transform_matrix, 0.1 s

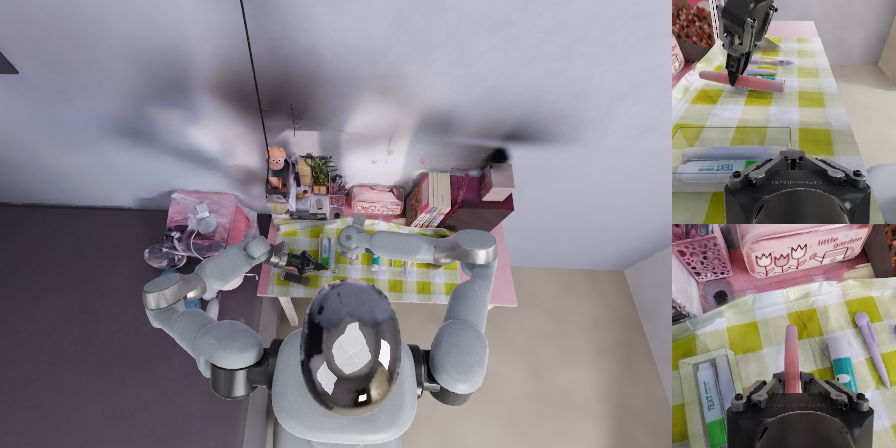R 501 -45 77, 37 -10 -93, -26 -97 0, 18. L 414 70 41, 2 -82 -57, -100 -3 0, 1. Camera -94 15 1361, 47 2 -88, 4 -100 0
right matrix: 0.894 -0.258 0.366 0.501 -0.240 -0.966 -0.095 -0.045 0.379 -0.003 -0.926 0.077; gripper: 0.018
left matrix: 0.019 -1.000 0.024 0.414 -0.571 -0.030 -0.821 0.070 0.821 0.002 -0.571 0.041; gripper: 0.001

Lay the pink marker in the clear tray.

right matrix: 0.897 -0.237 0.374 0.502 -0.214 -0.972 -0.103 -0.039 0.387 0.012 -0.922 0.077; gripper: 0.000
left matrix: 0.021 -0.999 0.024 0.414 -0.575 -0.032 -0.818 0.071 0.818 0.003 -0.575 0.039; gripper: 0.000
